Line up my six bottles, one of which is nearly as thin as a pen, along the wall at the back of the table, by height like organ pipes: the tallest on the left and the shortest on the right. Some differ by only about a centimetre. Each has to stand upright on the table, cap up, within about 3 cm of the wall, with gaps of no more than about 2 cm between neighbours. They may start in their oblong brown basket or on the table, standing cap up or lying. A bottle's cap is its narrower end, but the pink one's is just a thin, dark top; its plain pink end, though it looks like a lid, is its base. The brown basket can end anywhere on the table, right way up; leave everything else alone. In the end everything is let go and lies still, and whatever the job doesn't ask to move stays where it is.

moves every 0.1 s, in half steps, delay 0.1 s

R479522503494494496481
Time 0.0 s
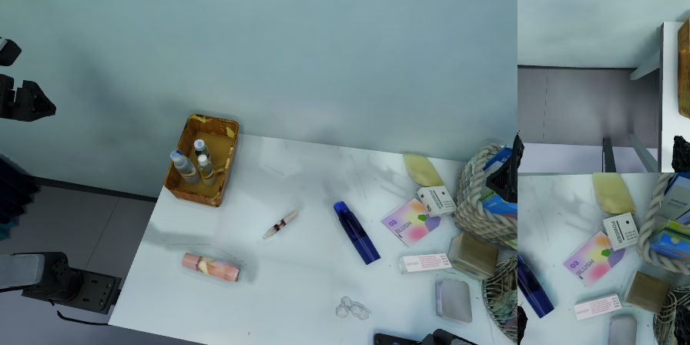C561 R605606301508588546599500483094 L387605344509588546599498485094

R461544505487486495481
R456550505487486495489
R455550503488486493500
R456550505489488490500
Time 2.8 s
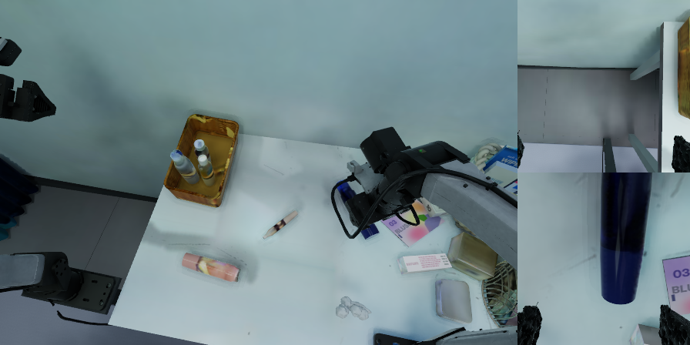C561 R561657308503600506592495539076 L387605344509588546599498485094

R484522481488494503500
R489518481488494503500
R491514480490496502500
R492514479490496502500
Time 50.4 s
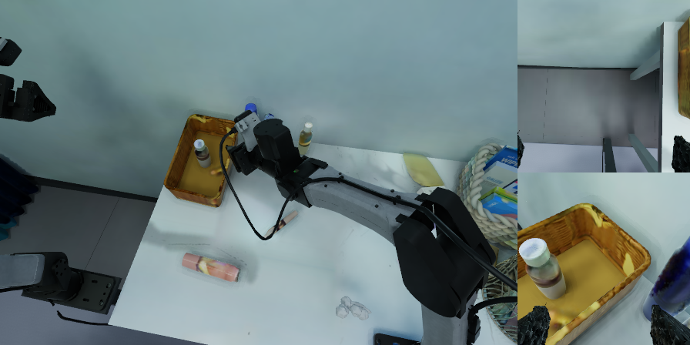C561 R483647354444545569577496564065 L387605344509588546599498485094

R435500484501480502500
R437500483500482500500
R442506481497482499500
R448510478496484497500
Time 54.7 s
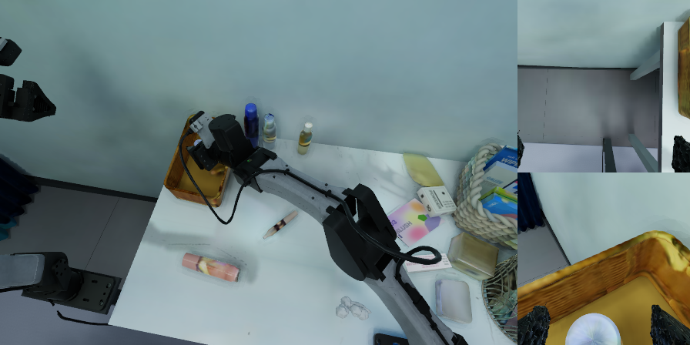C561 R455657362432545559564497577065 L387605344509588546599498485094

R503508501497504499460
R503508501498502501460
R503506501498502501470
R503506501500502500471
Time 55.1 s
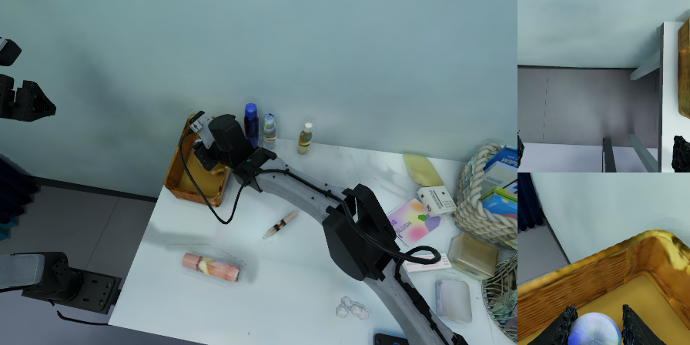C561 R455657362433545559564497576031 L387605344509588546599498485094

R503506501500502500471
R505492497
R508480494
R514462491503504501490
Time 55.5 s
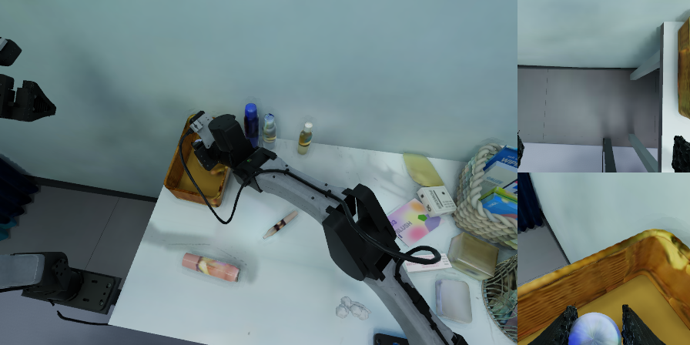C561 R455657362433545559565497576031 L387605344509588546599498485094

R519442489503506501490
R540406492507514506490
R558370497511520508490
R550370498512516507490
R531372505514510511490
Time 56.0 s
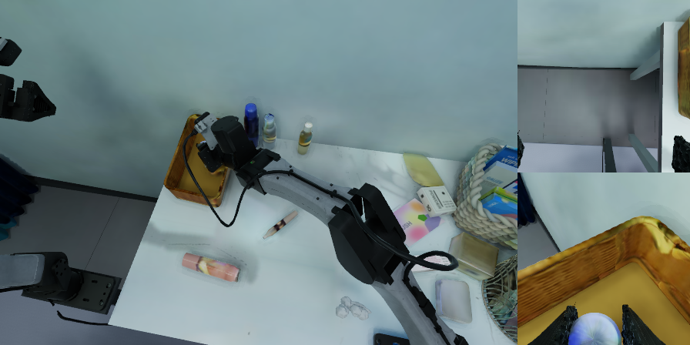C561 R460656360438548562569497572031 L387605344509588546599498485094

R515384504515506513490
R512404501514502511490
R509408500512502512490
R509408500512500512490
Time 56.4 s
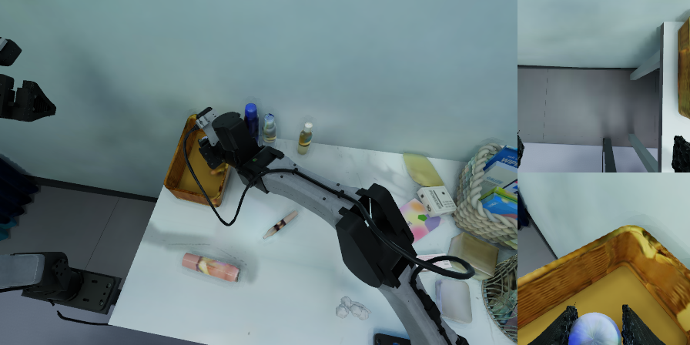C561 R461652361439547564571496570031 L387605344509588546599498485094

R507408501512500512490
R505414502512500512490
R504436503511500508490
R502466504507500506490
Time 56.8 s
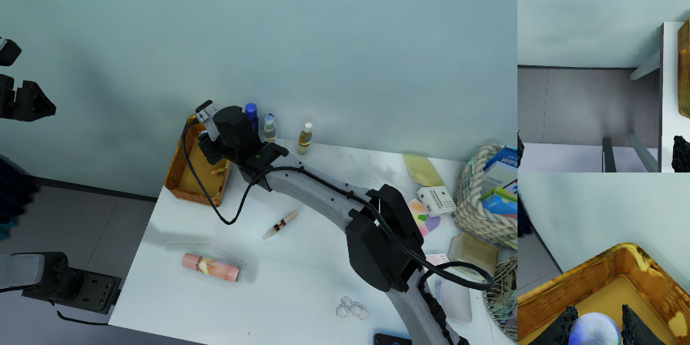C561 R462643360438542566571496570031 L387605344509588546599498485094

R501496506
R501514506
R500514504
R497510504
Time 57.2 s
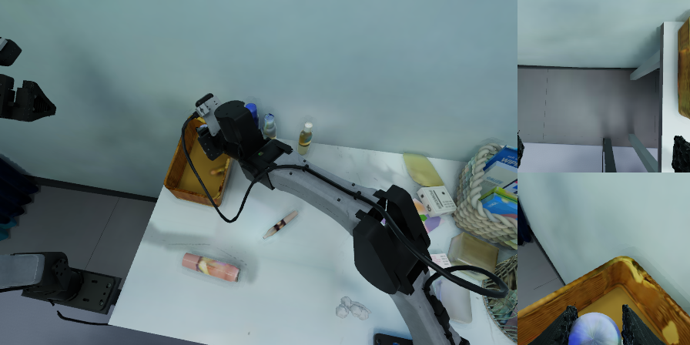C561 R462639360437540567572496570031 L387605344509588546599498485094

R496510502
R496512500
R496512500
R497514499
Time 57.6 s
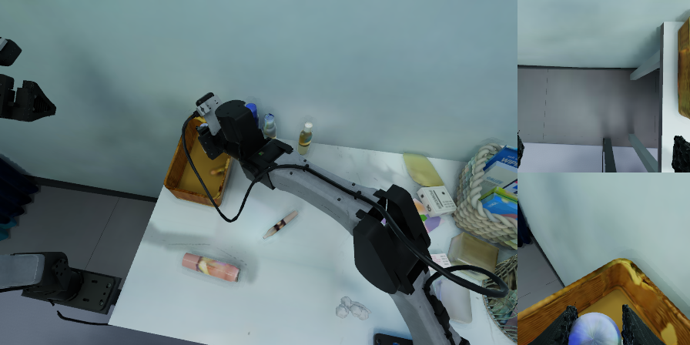C561 R462639361437539567572496569031 L387605344509588546599498485094

R497514499
R497514499
R518482496500502496490
R540448492501504493490
R573418490505514487490
R603382489510522484490
R587376492513520490490
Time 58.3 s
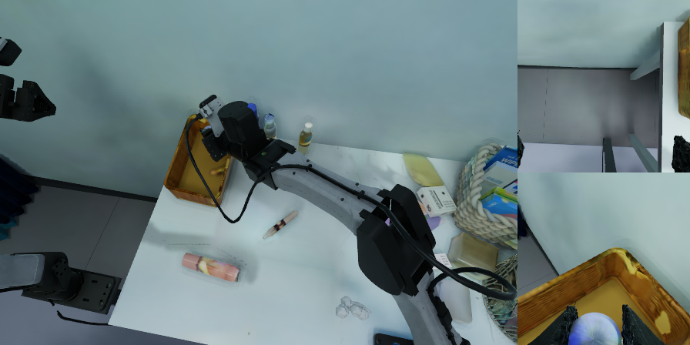C561 R466639360440543568573493568031 L387605344509588546599498485094

R589398491514522493490
R592442488513526490490
R602484483508530485490
R608490489508532489490
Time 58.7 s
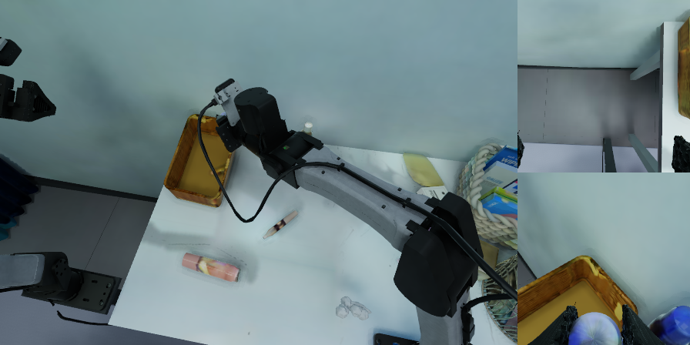C561 R479628358449541576579486560031 L387605344509588546599498485094

R608474493514534496490
R607458498516534501490
R578442501518526505490
R574444503515524508490
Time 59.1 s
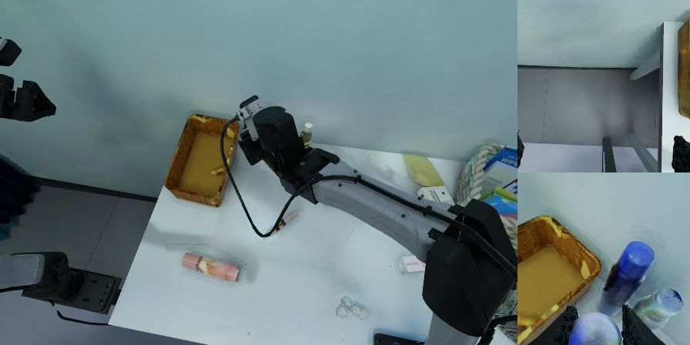C561 R494635356464545582585480549031 L387605344509588546599498485094

R580454502514524511490
R596470497510528511490
R577466499509524509490
R575462504508524512490
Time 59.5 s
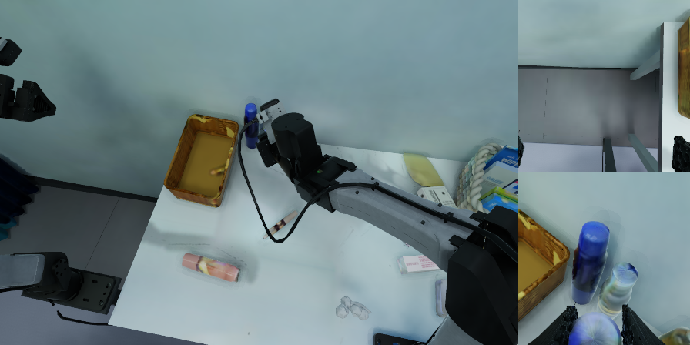C561 R505636356472543586589479540031 L387605344509588546599498485094

R577460503509524514490
R594468502507526514490
R577466503506522513490
R575468509504522514490
